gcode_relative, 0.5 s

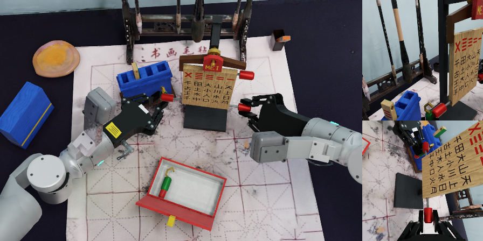R 505 -95 99, 62 62 -48, 69 -15 71, 15. L 544 71 75, 64 -75 -18, -76 -65 -1, 15. Camera 164 52 808, 41 -3 -91, -6 -100 0

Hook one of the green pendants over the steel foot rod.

T1 G91 G1 X0.0 Y0.0 Z0.0 A0.0 B0.0 C0.0 S0.0
T2 G91 G1 X-2.5 Y-16.1 Z0.2 A0.0 B0.0 C0.0 S0.0
